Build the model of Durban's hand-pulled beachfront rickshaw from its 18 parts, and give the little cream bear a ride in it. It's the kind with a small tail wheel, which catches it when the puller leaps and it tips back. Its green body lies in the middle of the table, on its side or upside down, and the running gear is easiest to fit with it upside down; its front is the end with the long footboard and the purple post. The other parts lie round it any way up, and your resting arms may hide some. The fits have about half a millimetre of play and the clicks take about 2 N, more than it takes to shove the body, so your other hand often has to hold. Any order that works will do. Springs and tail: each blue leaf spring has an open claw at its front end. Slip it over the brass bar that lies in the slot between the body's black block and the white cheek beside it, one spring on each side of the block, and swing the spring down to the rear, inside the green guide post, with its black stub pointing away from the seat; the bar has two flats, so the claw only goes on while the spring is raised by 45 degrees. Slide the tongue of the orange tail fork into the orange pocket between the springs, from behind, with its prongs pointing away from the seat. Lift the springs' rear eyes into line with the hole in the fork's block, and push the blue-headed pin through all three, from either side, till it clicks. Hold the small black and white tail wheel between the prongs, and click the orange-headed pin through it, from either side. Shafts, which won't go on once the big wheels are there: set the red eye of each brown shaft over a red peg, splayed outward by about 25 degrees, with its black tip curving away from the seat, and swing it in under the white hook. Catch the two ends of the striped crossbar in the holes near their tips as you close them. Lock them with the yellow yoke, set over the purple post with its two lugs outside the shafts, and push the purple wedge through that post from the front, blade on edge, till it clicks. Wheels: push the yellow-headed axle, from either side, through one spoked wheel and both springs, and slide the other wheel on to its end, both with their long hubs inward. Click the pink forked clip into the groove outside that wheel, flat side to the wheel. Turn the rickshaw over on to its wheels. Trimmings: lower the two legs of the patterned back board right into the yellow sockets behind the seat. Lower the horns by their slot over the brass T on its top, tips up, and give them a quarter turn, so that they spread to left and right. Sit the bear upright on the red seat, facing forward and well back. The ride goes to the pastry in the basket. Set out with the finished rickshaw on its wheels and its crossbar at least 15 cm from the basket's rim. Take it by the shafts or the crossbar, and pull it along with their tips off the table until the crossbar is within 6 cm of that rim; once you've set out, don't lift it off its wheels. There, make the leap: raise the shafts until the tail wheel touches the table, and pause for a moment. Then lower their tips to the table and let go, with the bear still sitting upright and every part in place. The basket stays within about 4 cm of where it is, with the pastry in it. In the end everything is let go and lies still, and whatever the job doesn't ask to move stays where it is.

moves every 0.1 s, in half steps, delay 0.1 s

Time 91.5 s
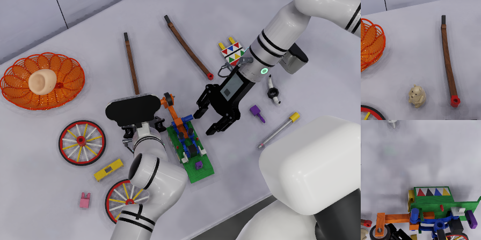C570 R516769341445571455552487416039e606711352 L483794353488582556598501520024e476725256

L500510537e478476545
L496510528
L496512519
L502514513
L505514512e490486525
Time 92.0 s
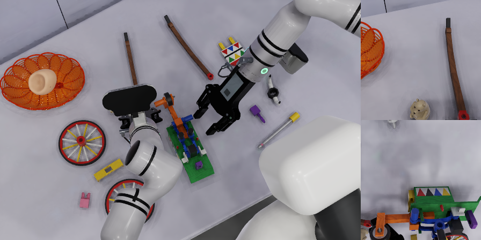C570 R516769341445571455552487416039e606711352 L481798360488582556598501521024e473721263

L506508510e484482523
L499500506
hold
hold
L502502501
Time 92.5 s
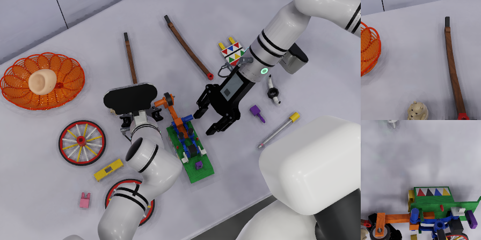C570 R516769341445571455552487416039e606711352 L481799361488582556598500520024e471719266

L502502501e489486515
L502502501497500501475e487484515
L498498503499502502475
L499500502500500500486
L500502500500498500489
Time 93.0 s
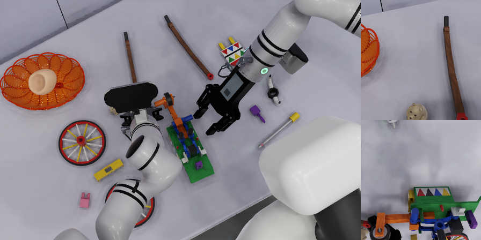C570 R516769341445571455552487416039e606711352 L481799362488582556598501520012e470718268

L500500500500498500488
L503500499500500500488
hold
hold
hold
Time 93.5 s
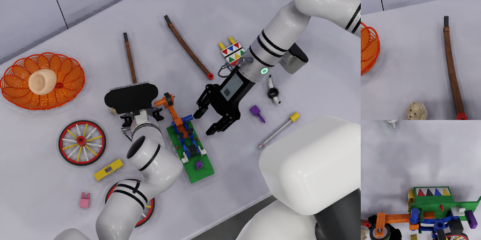C570 R516769341445571455552487416039e606711352 L481799361488582556598501520013e470718268

R503500499516484509500
R508498498531466518500
R513498498545448526500
R517498498556434530500
R517496498558430531500 L498496496e487488506
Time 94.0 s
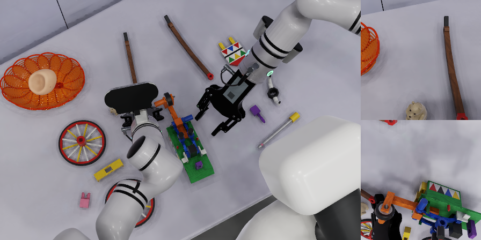C570 R518768341448574457575517436039e608710353 L481799361488582556598500520013e470718268

R517496498556428530500 L497492494e482484503
R517498498556428528480 L494488494
R517496498554428527480 L497490494
R515494497554424527487 L498486492
R517496498553422524500e500492507 L496482491
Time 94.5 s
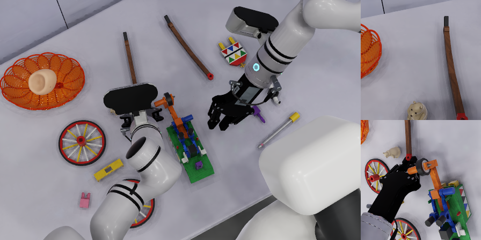C570 R522767340453581464583554514020e611707355 L481797360488582556598500520013e467715268

R515496497551420523500e498490508 L495480493
R515496497550420522500 L493480492
R516494496548418521500 L494456494e473470507
R517494498547418518500 L495432497e466458515
R513496498540428514500 L507420492487524506490
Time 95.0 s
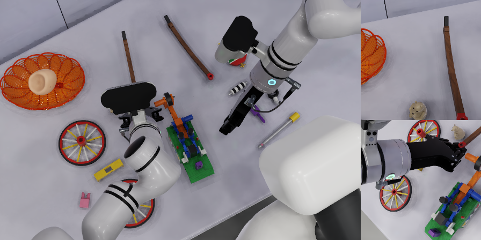C570 R526766339460586469538546580019e611704358 L482791358488582556598500521013e463713267

R512496500534438513500 L519422479476544509490
R509498501525454510500e498494503 L528418472472558509490
R505498499518466506500e496498502 L533422466468568507490
R501498498510484503500 L537432468471570502490
R498498496 L537442468474570497490
